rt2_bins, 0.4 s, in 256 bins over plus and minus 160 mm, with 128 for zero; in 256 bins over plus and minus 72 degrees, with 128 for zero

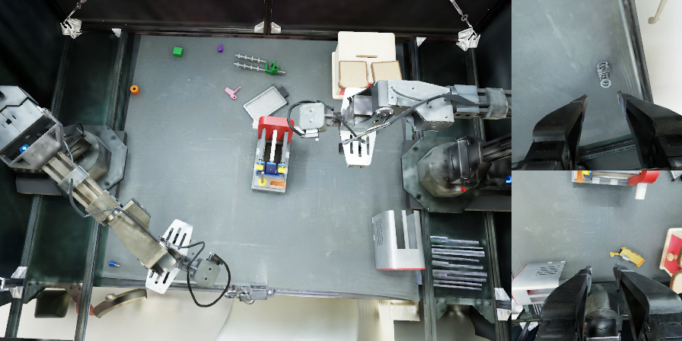R -5 -170 261, 0 9 -100, 100 -2 0, 24. L -239 197 97, 1 0 -100, -94 33 -1, 34. Camera -277 1 1035, 26 2 -97, 4 -100 -1

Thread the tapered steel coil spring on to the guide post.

0 128 128 128 128 128 128 156 128 128 127 128 128 128 106
